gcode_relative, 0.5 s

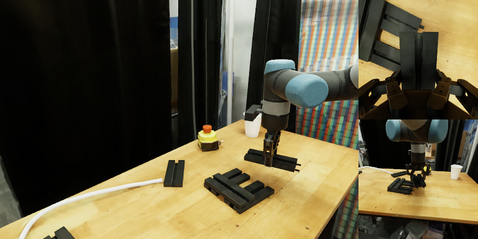R 481 -103 92, 0 -1 -100, 41 -91 0, 60. Camera 89 487 477, 79 -50 -35, -55 -83 -5

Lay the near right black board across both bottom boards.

G91 G1 X20.8 Y56.4 Z-29.9 A0.3 B-0.1 C-19.7 S19.9
